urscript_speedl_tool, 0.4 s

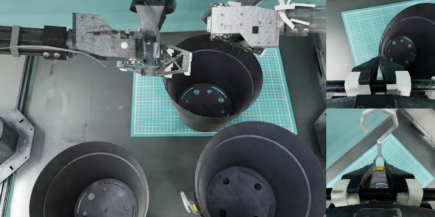R 177 559 479, 41 75 52, 76 2 -64, 23. L -13 587 403, 21 89 41, 97 -14 -19, 1. Camera 767, -2 89 45, 100 2 0

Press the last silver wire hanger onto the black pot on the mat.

speedl(in_tool([0.004, 0.002, -0.028, 0.02, 0.01, 0.00]), a=5) # right
rq_move(81) # right
speedl(in_tool([0.000, 0.000, 0.000, 0.00, 0.00, 0.00]), a=5) # left
rq_move(255) # left
